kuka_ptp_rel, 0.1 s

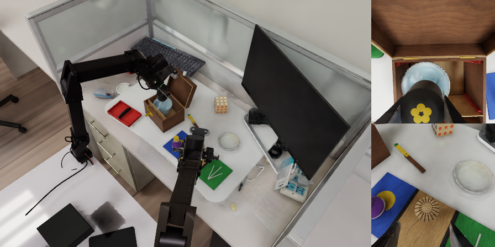R joints 35 75 44 -7 4 2, 321 -93 96, 66 39 -64, 51 -86 -1, 55. L joints -16 97 91 -59 -4 -9, 394 202 137, 37 -5 -93, -11 -99 1, 45. Camera -150 -491 1063, 43 43 -79, 71 -70 0

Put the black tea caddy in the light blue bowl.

R: GRIP(54.8)
L: PTP_REL {A1 -0.04, A2 0.01, A3 -2.67, A4 2.61, A5 -0.02, A6 -0.02}
L: GRIP(33.9)
